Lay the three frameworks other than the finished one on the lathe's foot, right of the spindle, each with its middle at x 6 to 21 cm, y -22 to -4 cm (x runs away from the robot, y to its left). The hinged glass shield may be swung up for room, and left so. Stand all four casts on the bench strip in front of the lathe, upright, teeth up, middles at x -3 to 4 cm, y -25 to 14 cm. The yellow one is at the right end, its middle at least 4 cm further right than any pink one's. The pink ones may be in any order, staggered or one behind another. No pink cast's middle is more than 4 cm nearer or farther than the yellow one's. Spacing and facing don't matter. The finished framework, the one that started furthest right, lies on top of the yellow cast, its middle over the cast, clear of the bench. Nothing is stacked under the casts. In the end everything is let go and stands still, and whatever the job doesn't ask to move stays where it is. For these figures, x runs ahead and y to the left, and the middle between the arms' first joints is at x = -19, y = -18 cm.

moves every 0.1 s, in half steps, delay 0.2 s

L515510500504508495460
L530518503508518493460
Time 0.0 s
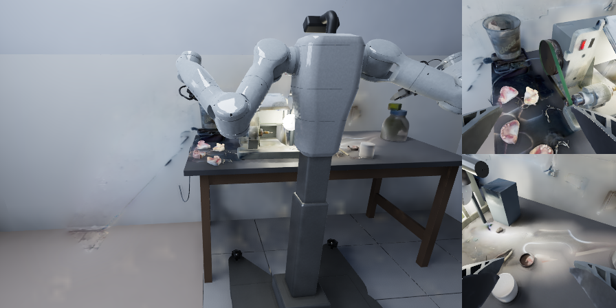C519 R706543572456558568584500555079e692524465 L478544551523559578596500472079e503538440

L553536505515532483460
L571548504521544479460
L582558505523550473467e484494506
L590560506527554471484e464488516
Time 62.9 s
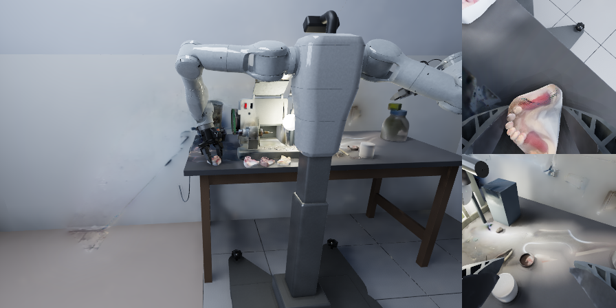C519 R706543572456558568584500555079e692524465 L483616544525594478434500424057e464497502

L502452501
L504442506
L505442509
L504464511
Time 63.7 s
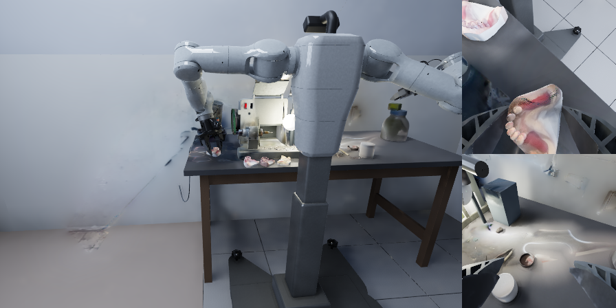C519 R706543572456558568584500555079e692524465 L483605544525594478434500425057e463499492

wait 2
L512500497500490500490
L525500494500478500490
L550498488501460498490
L566498486501446498490
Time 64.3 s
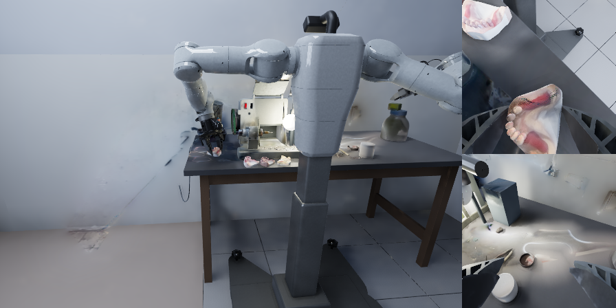C519 R706543572456558568584500555079e692524465 L485605543527594479441499419057e464501488

L581498482502438496490
L584496482501432498490
L574500484501442498490
L564506486503452499490
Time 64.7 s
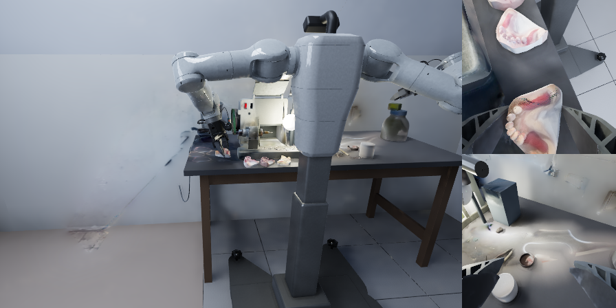C519 R706543572456558568584500555079e692524465 L499605540533594494484499401057e466509474

L543522489501470498490
L527534490499486497490
L510540493498494499490
L504540495
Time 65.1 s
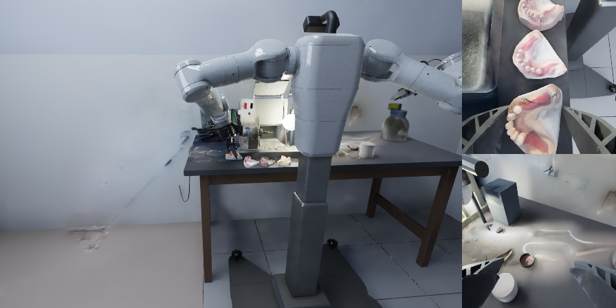C519 R706543572456558568584500555079e692524465 L508608538534594503507500400057e470514466

L501532498
L501526498
L501514498500500500514
L501504498500500500514
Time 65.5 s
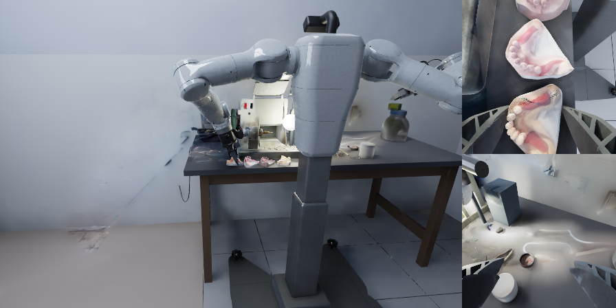C519 R706543572456558568584500555079e692524465 L509615538534594503509500400057e468514469

L501500498500500500512
hold
hold
hold
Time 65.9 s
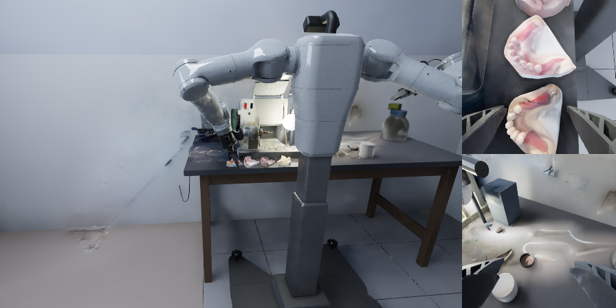C519 R706543572456558568584500555079e692524465 L509616538534594503509500400069e468513470

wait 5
R488516497498492495460 L500482500
R475532493496484489460 L500464500
R449564485490466480460 L491446505504490495500
R433586482487454472466e515460500 L484436506507480490500
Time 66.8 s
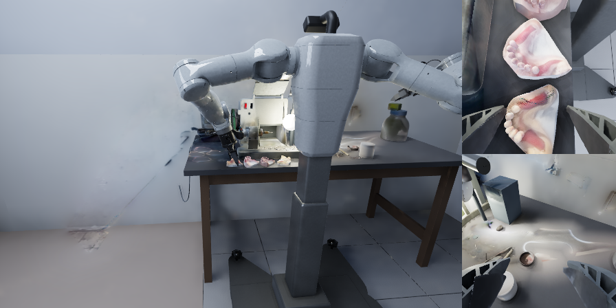C519 R704546571455561565581497559046e693522465 L509613537534594502509499400069e470515466

R422598479484446468479e523452508 L470448508511462481500
R418608473481442465492 L461460508514450474500
R415608474482440463500 L450470503516444470500
R414606476482438463500 L449472505516442470500
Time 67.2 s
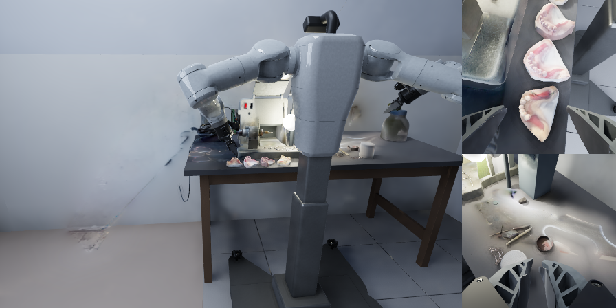C519 R692562568451575545557489581013e696517466 L505603538543589515528503404069e477518454

R414604476481438465500 L452476504513446473500
R415604474483438466500 L456478504511452476500
R420600474484444468500 L467484505510466483500
R422592473485448471500e523482601 L476488504507478490500
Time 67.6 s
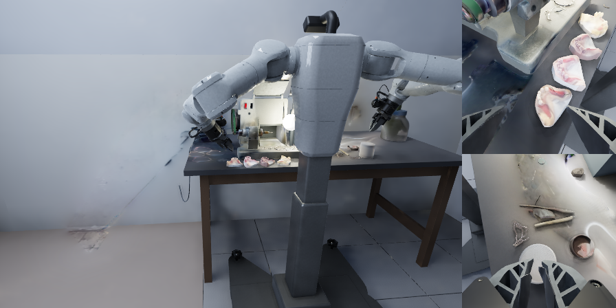C519 R675586563465593512509490599013e702510479 L496596539549575544566501425069e491524440

R444568478488462479500e514492584 L488492503504490495500
R459542488492474488500 L495498502
R482520496496488494500
R493506497
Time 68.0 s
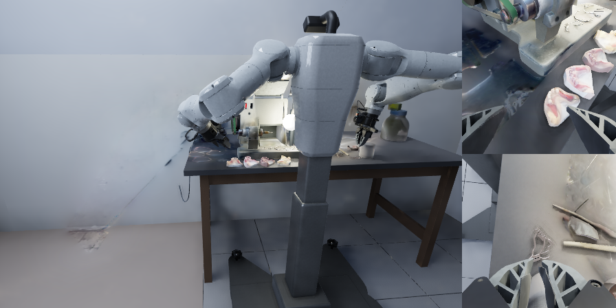C519 R663601559479598497480499598013e706506494 L493595539548571551573500431069e495525437

hold
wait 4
R496516498500494500500
R495532496500490500500
R494542489498486499500
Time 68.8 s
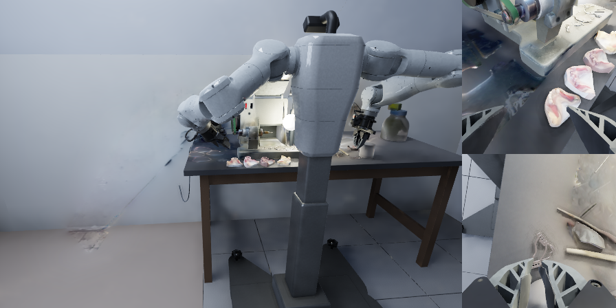C519 R662603559480598496477499597013e706505499 L493595539548571552573500431069e495526437

R492544488498484499500
R494536489498488499500
R498528490498492499500
R499524493
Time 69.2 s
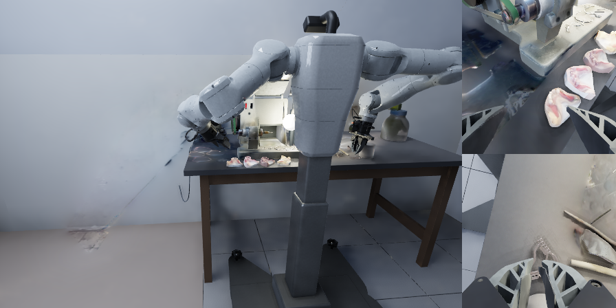C519 R660611558480598494469499595013e706502506 L493595539548571552573500431069e495526437

R501522494
R501520494
R500518496
R502512496
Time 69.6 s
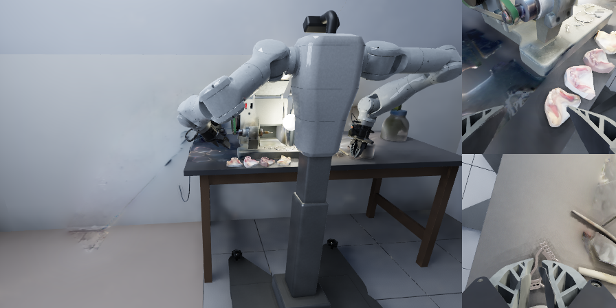C519 R660615558480598494467499594013e706501511 L493595539548571552573500431069e495526437

R502508496
R500504496500500500488
R502504496500500500488
R500500496e498494510
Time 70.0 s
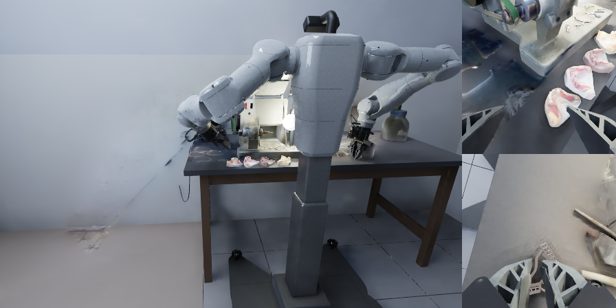C519 R660616558480598493467500594008e706500513 L493595539548571552573500431069e495526437

hold
R502498496
hold
R499478497e504518467
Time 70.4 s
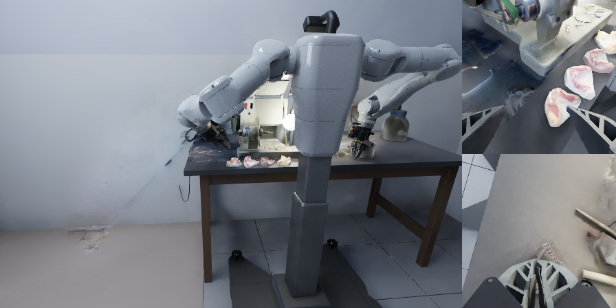C519 R661616557480598494467500594002e706500511 L493595539548571552573500431069e495526437

R499458497e506530439
R498452499
R494452504
R495470506
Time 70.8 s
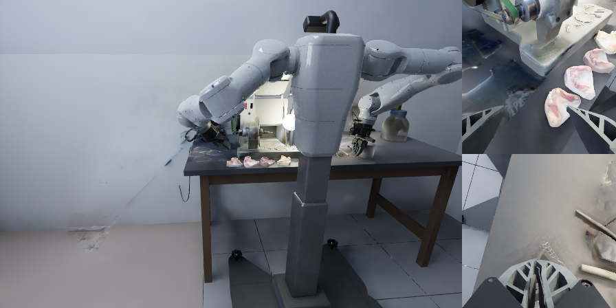C519 R661610556481598492467501594002e706503505 L493595539548571552573500431069e495526437

R496488505
hold
hold
hold
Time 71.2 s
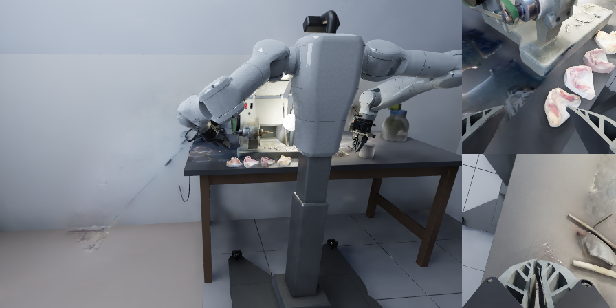C519 R661606557480598493467500594002e706506500 L493595539548571552573500431069e495526437

hold
R481498498498496504499
R461498493497496505499
R428500484495492511499
R403500477491488515499
R387498472491484515499
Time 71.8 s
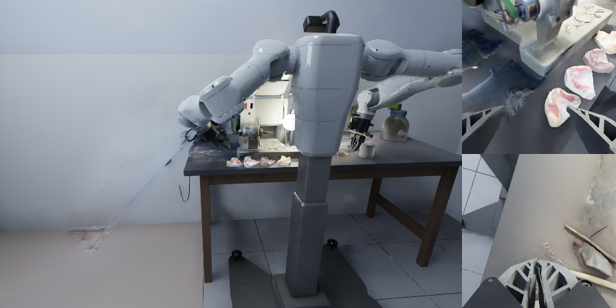C519 R654606556477597492466500594002e706504505 L493595539548571552573500431069e495526437

R380498469491482515499
R376500462488482516499
R375502466488482516499
R373502465490482517499
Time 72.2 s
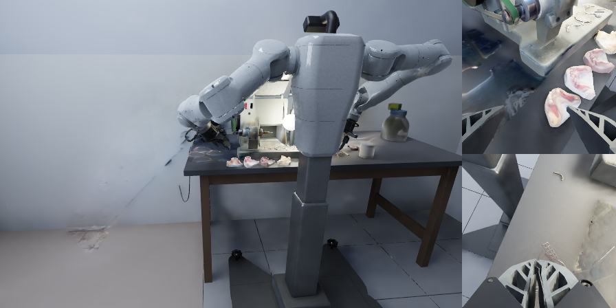C519 R627604551464592483457500590002e700495529 L493595539548571552573500431069e495526437

R372500467491482514499
R372500471497484505499e394496614
R370500475503484497499e373492613
R377498476512480484499
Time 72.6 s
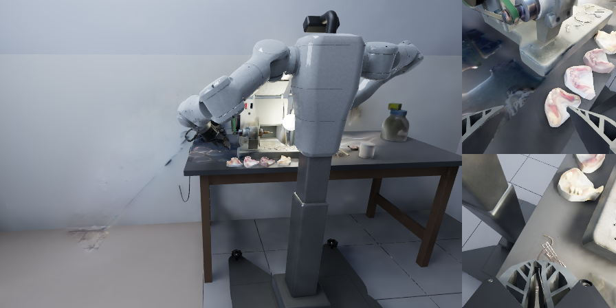C519 R600604546457587474448500586002e683494551 L493595539548571552573500431069e495526437

R374496481518482475499
R379494481521482474499
R386496484520484476499e318492541
R422516488513490486499e358490520
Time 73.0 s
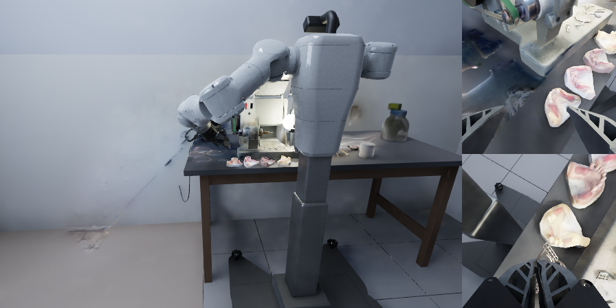C519 R577604543476595481439500579002e655494567 L493595539548571552573500431069e495526437

R456534499510492492499
R488538501505498494499
R497530497
R503516499498500499514e477488498
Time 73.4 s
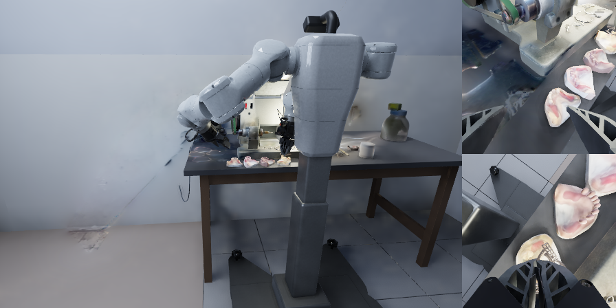C519 R566607542483598487435499576002e634494571 L493595539548571552573500431069e495526437

R503506499498500499509e478480499
R503502508503498499505
R501502503
hold
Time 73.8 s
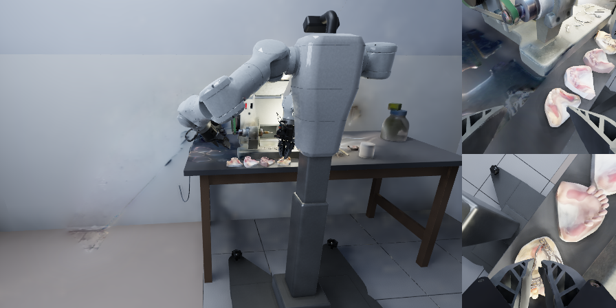C519 R566610541484598486435500576011e630493571 L493595539548571552573500431069e495526437

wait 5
R502482501
R505464504
R521454507497508505535e528442493
R538456513496516509535e551438491
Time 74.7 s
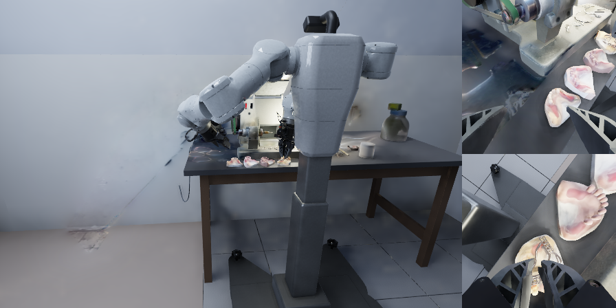C519 R566608541484598486435500576011e632491571 L493595539548571552573500431069e495526437

R583466525492528516521
R608474528488540525500
R622478528486546525500
R614478524486544526500
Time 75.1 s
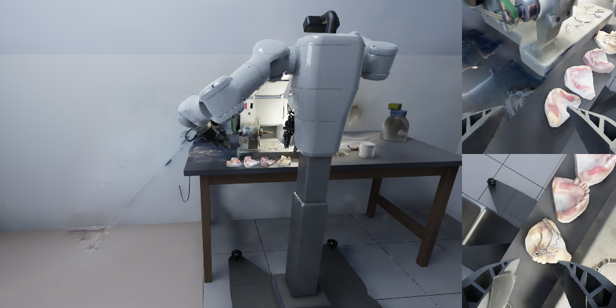C519 R580600545469594485450498586045e651482566 L493595539548571552573500431069e495526437

R586484518489534519500
R560490513492524512500
R526492506495512506500
R510498502
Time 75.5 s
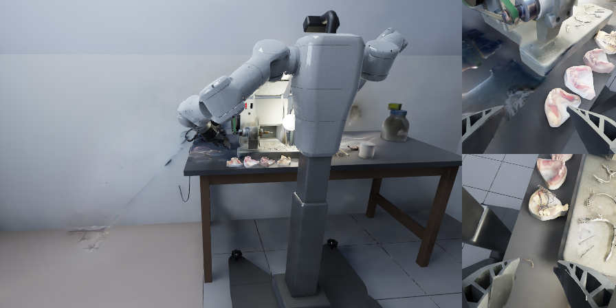C519 R598596549453587487471499596045e678480554 L493595539548571552573500431069e495526437

hold
hold
hold
hold
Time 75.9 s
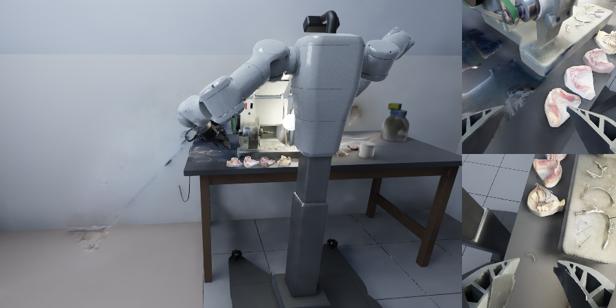C519 R599596550452587487474500596045e681480551 L493595539548571552573500431069e495526437

hold
hold
hold
hold
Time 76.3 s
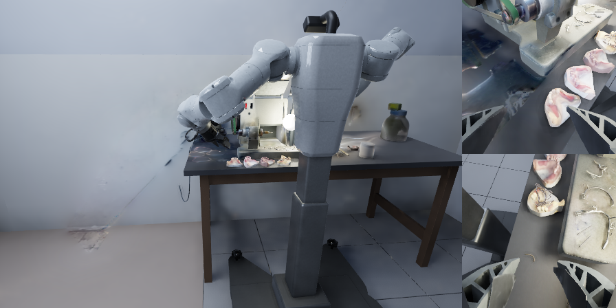C519 R599596550452587487474500596045e681480551 L493595539548571552573500431069e495526437

hold
hold
hold
hold
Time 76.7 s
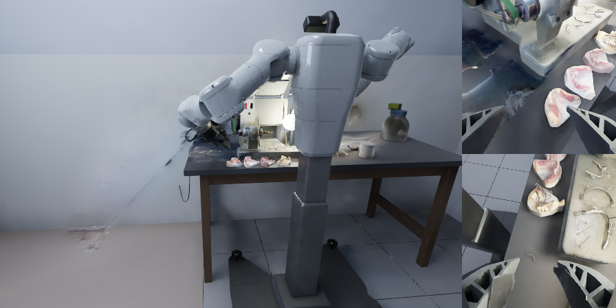C519 R599596550452587487474500596045e681480551 L493595539548571552573500431069e495526437

hold
hold
hold
hold
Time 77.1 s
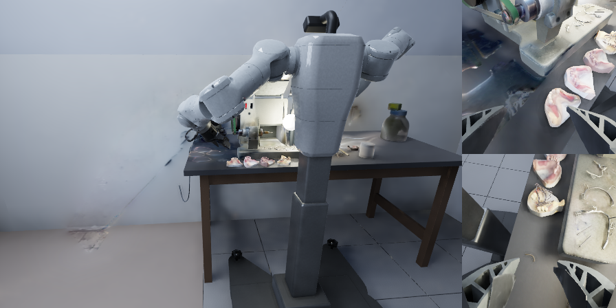C519 R599596550452587487474500596045e681480551 L493595539548571552573500431069e495526437

done
